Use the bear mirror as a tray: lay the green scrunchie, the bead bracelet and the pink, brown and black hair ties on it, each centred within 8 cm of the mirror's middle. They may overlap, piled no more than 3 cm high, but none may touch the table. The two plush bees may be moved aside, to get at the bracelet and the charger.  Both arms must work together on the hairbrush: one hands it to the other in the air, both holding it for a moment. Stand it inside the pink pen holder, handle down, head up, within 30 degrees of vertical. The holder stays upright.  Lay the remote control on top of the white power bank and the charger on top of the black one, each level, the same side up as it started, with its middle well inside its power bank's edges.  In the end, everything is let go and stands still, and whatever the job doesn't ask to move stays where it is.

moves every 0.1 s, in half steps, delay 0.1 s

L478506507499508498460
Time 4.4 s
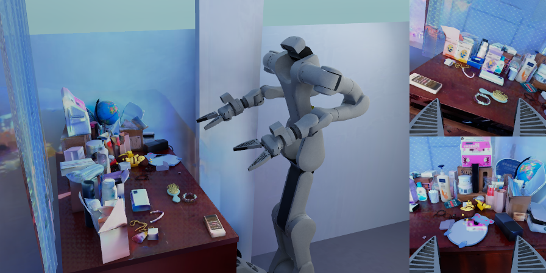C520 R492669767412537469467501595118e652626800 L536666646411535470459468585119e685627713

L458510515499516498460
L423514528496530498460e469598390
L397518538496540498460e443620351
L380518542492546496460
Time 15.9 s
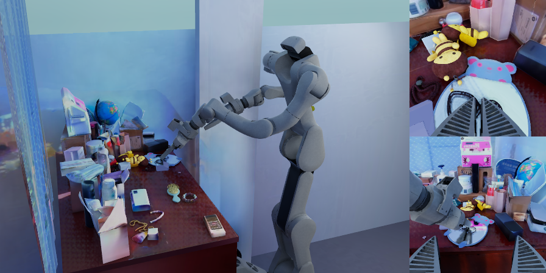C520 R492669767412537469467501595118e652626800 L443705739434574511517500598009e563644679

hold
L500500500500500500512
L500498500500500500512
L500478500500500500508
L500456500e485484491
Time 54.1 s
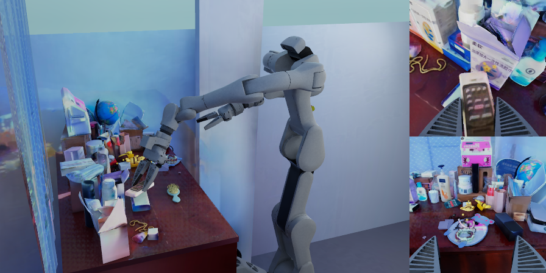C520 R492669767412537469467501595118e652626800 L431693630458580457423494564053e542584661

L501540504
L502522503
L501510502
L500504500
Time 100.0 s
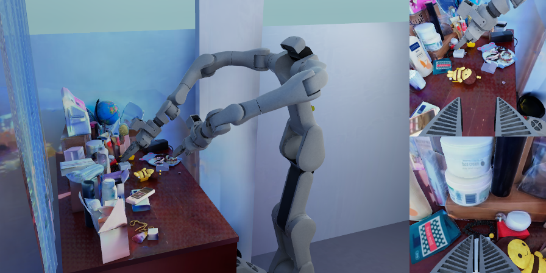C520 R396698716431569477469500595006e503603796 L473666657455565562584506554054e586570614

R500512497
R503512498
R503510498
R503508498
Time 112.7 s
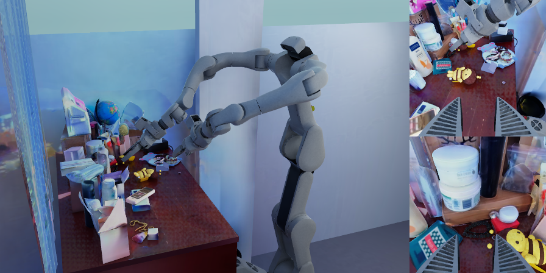C520 R399693714424565497496500600056e502603785 L473666657455565562584506554055e586570614

R496494498
hold
hold
hold
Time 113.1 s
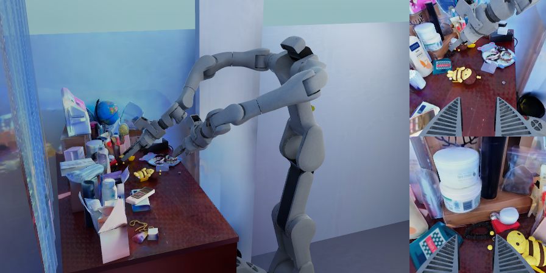C520 R399692714424565497496500600056e502603785 L473666657455565562584506554055e586570614

hold
hold
hold
R478512497500500500460
R455522498500500500460
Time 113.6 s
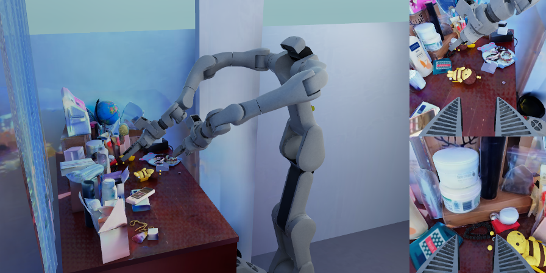C520 R398692714423564497496501600047e503604784 L473666657455565562584506554055e586570614

R445536498500500500469
R442540497500500500494
R455544498
R469544496
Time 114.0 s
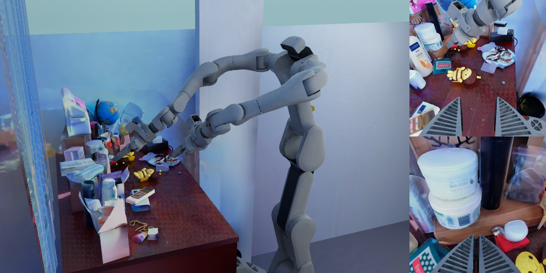C520 R385697713423563496497501600005e505611776 L473666657455565562584506554055e586570614

R486542496
R498538497
R500500500500500500500
R500500500
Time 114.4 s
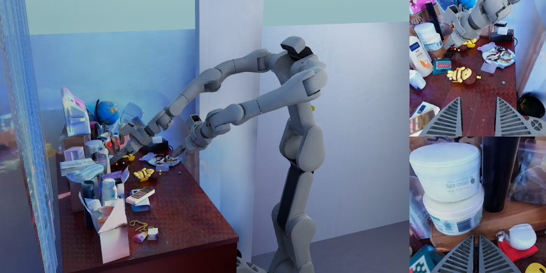C520 R382699712422563496496502600005e509616769 L473666657455565562584506554055e586570614

R495498507
R501504502
R504508502
R504508502
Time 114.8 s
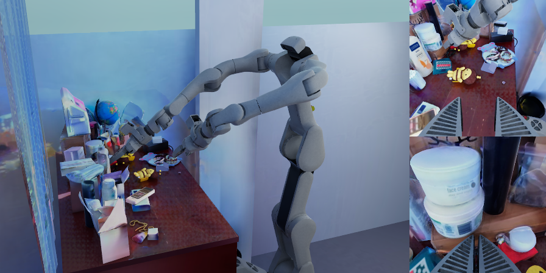C520 R381698712422563496496502600005e509616769 L473666657455565562584506554055e586570614

R504506502
R504506502
R511512504
R518516506503500495500
R509518511
R502524506
R502532503
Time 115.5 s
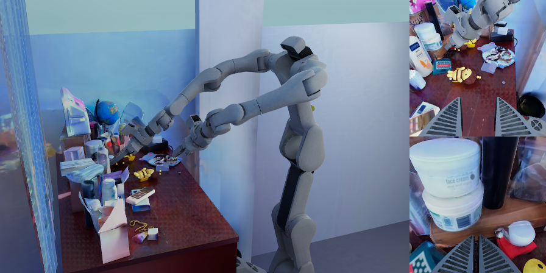C520 R383700713423564497496501600005e509617769 L473666657455565562584506554055e586570614

R506532501
R507526502
R507522502
R504518502
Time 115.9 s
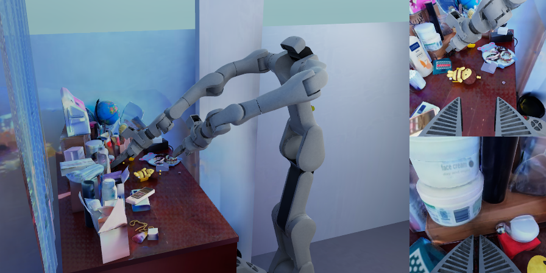C520 R383704713423564497497501600005e512621765 L473666657455565562584506554055e586570614

R504518502
R506516501
R508516501
R508516501
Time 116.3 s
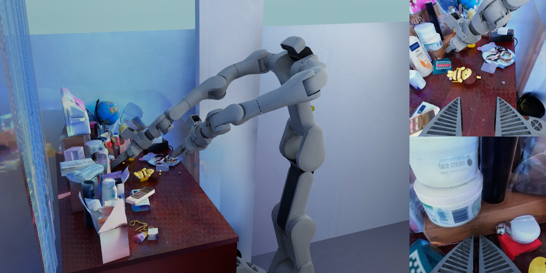C520 R382705713423563497497501600005e515624762 L473666657455565562584506554055e586570614

R508516501
R508516501
R508516501
R508516501
R508516501
R508516501
R508516501
R508516501
R508516501
R508516501
R518516501502496496500
R524516501502494493500
R527516502501494494500e462464555
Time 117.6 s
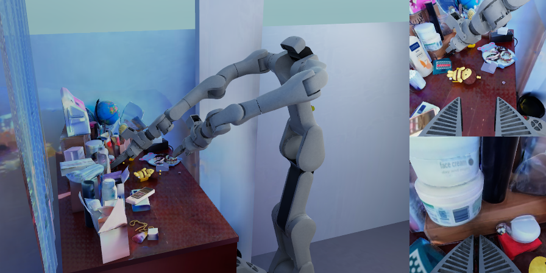C520 R382705713423563496496501600005e514623764 L473666657455565562584506554055e586570614

R529516505502496493500
R532516505504496492500
R534516504503494490500
R534514504503492490500
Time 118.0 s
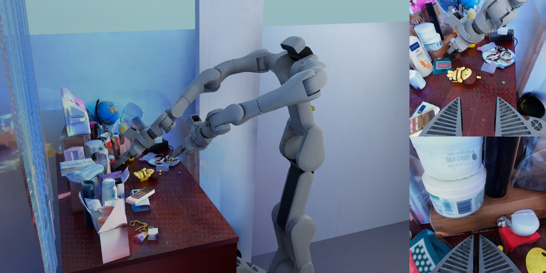C520 R386705712425565494493501600005e508616773 L473666657455565562584506554055e586570614

R535514506504492492500
R535514506502494493500
R534516504502494493500
R532514502503494495500
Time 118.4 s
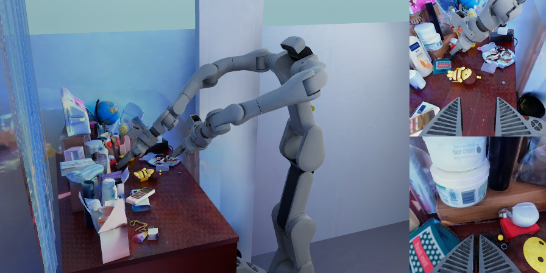C520 R391705712427568490489502599005e505612779 L473666657455565562584506554055e586570614

R533514500503494495500
R534514498503494495500
R534514498503494495500
R532514498505494496500
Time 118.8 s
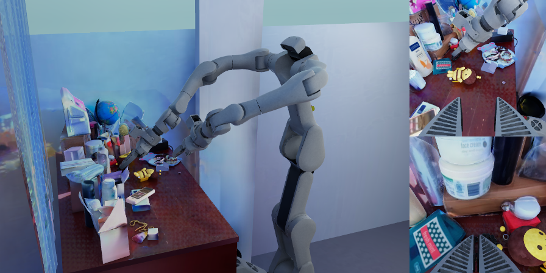C520 R395705711429569488486502599005e504610782 L473666657455565562584506554055e586570614

R532514498505494496500
R533514497503494495500
R533514497502494496500
R534514498502494496500
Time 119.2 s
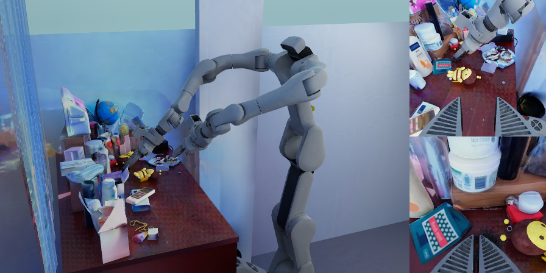C520 R399705710430570487482501598005e503608785 L473666657455565562584506554055e586570614

R534514498503494495500
R533514500503494495500
R533514500503494495500
R533514500505494496500
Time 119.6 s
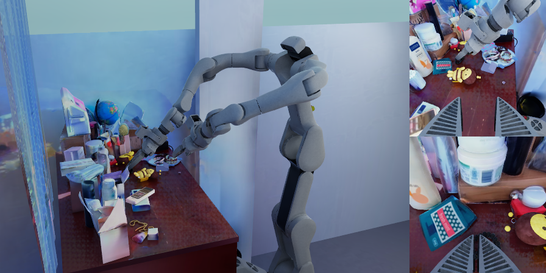C520 R404705708431571484479502598005e503606787 L473666657455565562584506554055e586570614

R533514500505494496500
R532514498503494495500
R524496501e500498516
R518478506e499490518
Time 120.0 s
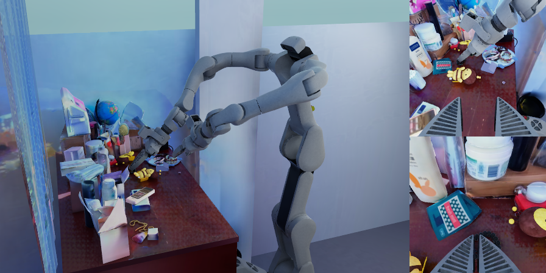C520 R409705707433572482476502597005e503604790 L473666657455565562584506554055e586570614

R525468521505488496500
R533460532505476493500
R535466538504474492500
R530472538504476492500
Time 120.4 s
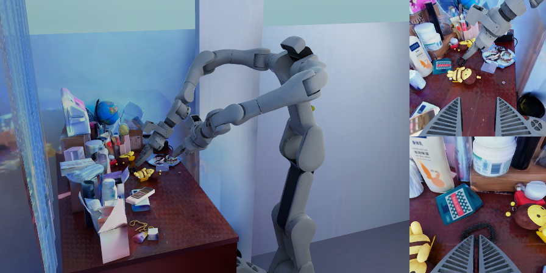C520 R416700711439576477466501594005e503598798 L473666657455565562584506554055e586570614

R522482528503482495500
R513486520503488498500
R507492509502492499500
R502496506
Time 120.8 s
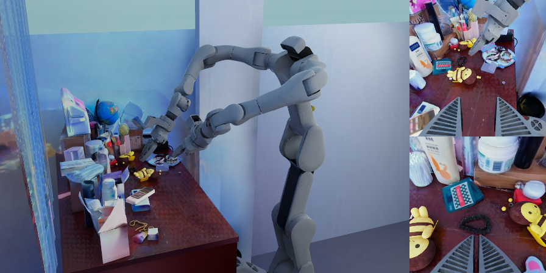C520 R420697715445579472456501590005e504593806 L473666657455565562584506554055e586570614

R498500504
hold
hold
R498502504
R498502504
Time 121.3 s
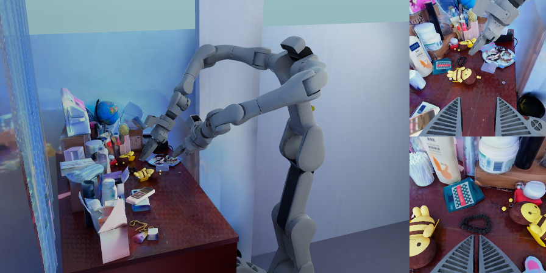C520 R420697715446579471455502589005e504592807 L473666657455565562584506554055e586570614

hold
hold
hold
hold
R487506493500500500540
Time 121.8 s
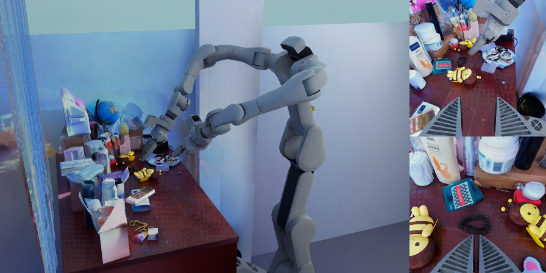C520 R420697715445579471454501589005e504592806 L473666657455565562584506554055e586570614

R472510484500500500540
R466514473500500500540
R466516470500500500538
R469522471502500499528
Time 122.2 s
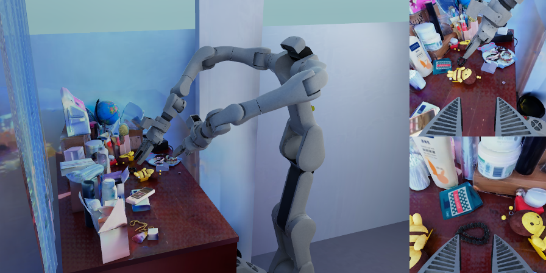C520 R414698713445578472454500589058e503594801 L473666657455565562584506554055e586570614

R470524472500502497512
R485532478
R497538487e504538482
R504532492e505532493
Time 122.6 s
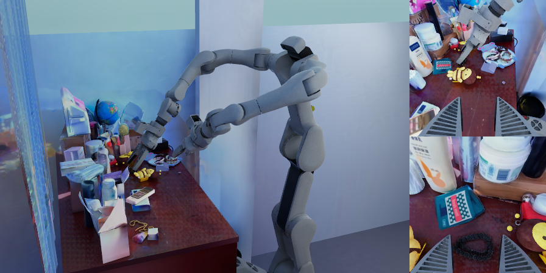C520 R408703709445579472455500589076e502599794 L473666657455565562584506554055e586570614

R503528500
R502514499
R501502494
R502500496
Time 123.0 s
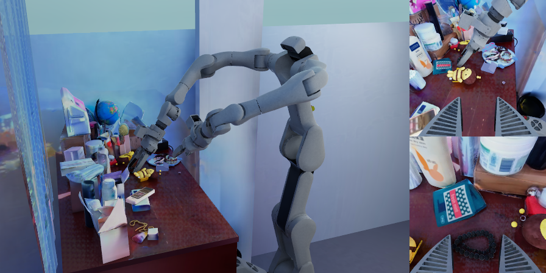C520 R409707709445579473455500589076e503603792 L473666657455565562584506554055e586570614

R502500496
R502500496
R502500496
R502500496
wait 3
R502500499498500501479
R502500499498500501479
R500500500500500500489
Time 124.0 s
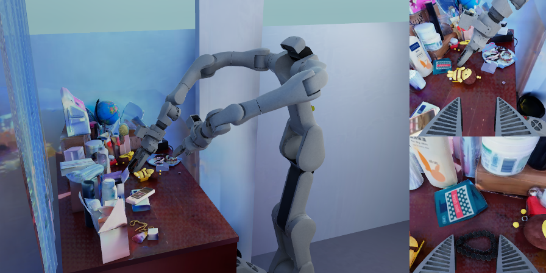C520 R409707708445579472455500589064e503603793 L473666657455565562584506554055e586570614

R500502500500500500495
R500502500500500500495
R501500502500500500495
R501484502500500500505
R500466500
R502438509
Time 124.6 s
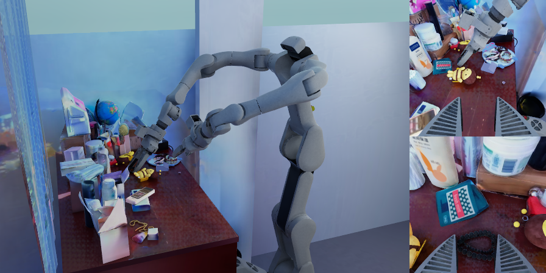C520 R409706708445579472454500589061e503602794 L473666657455565562584506554055e586570614

R508422514
R512426518
R515438522
R512456518e505486532
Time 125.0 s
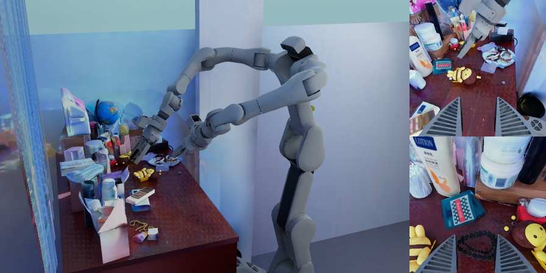C520 R412694711445579472454500589061e502595799 L473666657455565562584506554055e586570614

R507468515e504494525
R503488513
R502498509
R498494504
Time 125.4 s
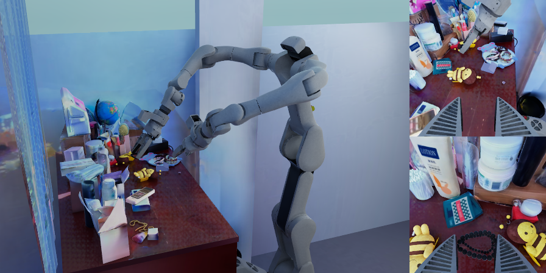C520 R413689712445579472455501589061e503593804 L473666657455565562584506554055e586570614

R495494504
R495494504
R497496502
R497496502
R495496504
R495496504
R497496502
R497496502
R495496504
R495496504
R504496525501504502500
R513498546501508502500
R525498583500514500500
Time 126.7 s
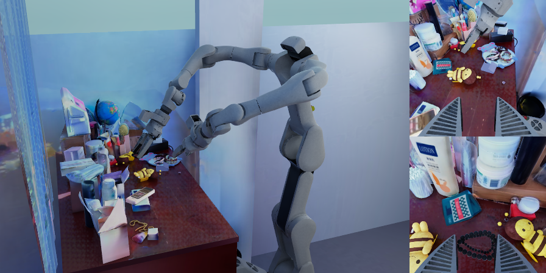C520 R415690715445579473456500590061e504593807 L473666657455565562584506554055e586570614

R532498608500520500500
R536498620498524501500
R539500620500524503500e553520593
R528524593498518501500e544530565
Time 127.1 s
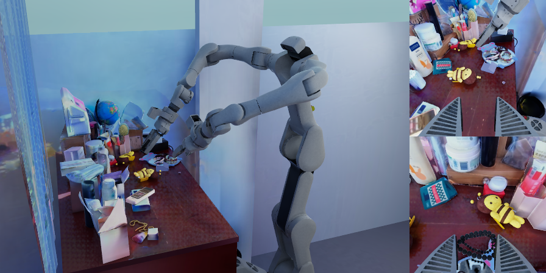C520 R423690735442579480467500595061e510593821 L473666657455565562584506554055e586570614

R522556567499512498500
R512562534500506500500
R505552509
R500540503
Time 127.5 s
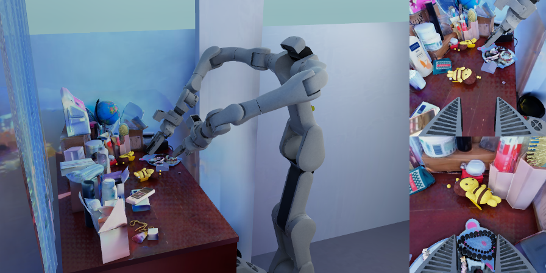C520 R426699746440579484474500597061e515598828 L473666657455565562584506554055e586570614

R500532503
R498518501
R498506501
R497500502
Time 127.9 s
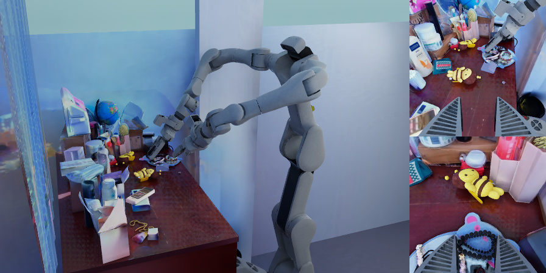C520 R426704746441579484474500597061e515601827 L473666657455565562584506554055e586570614

R497498502
R497498502
R497500502
R497500502
R497498502
R497498502
R497498502
R497500502
R497500502
R497498502
R497498502
R497498502500500500514
R497496500500500500512
R497476502500500500508
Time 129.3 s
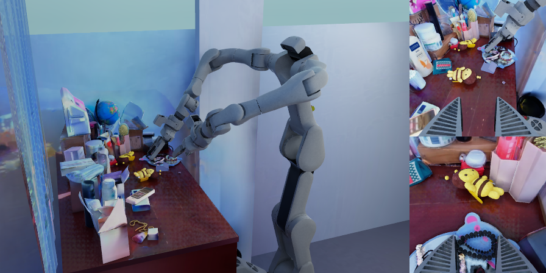C520 R426704746440579484474500597068e515600828 L473666657455565562584506554055e586570614

R498456501
R512434506
R526422510
R534424514
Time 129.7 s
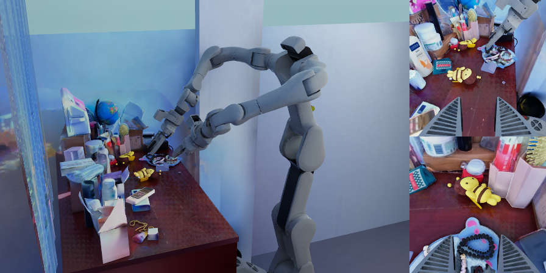C520 R427698747440579484473500596071e516598829 L473666657455565562584506554055e586570614

R538430516
R531448514
R522464508
R511482504
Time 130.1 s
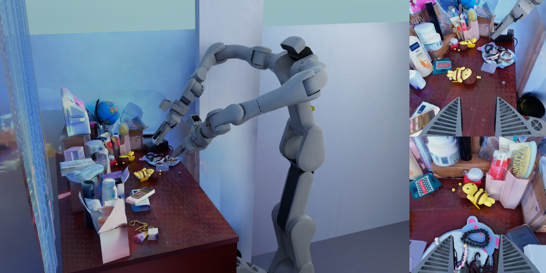C520 R434684749440579484474500596071e521594836 L473666657455565562584506554055e586570614

R504492502
R502496503
R503498500
hold
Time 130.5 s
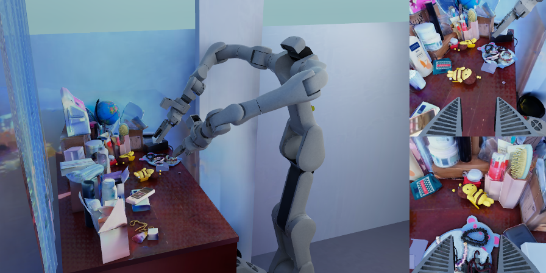C520 R435683750440579484474500596071e522594837 L473666657455565562584506554055e586570614

hold
hold
hold
hold
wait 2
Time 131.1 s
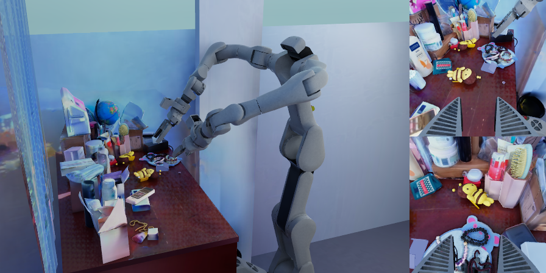C520 R435683750440579484474500597071e522594837 L473666657455565562584506554055e586570614

hold
hold
hold
hold
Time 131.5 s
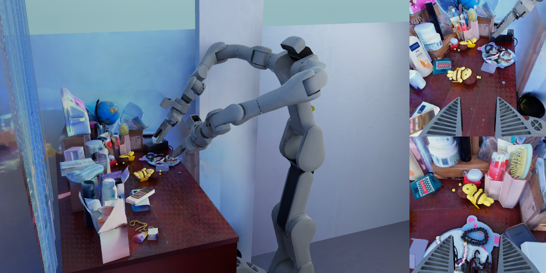C520 R435683750440579484474500597071e522594837 L473666657455565562584506554055e586570614

hold
hold
hold
hold
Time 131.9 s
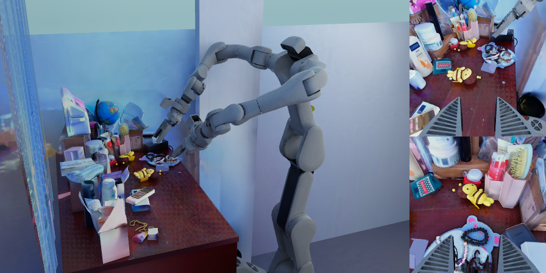C520 R435683750440579484474500597071e522594837 L473666657455565562584506554055e586570614

done
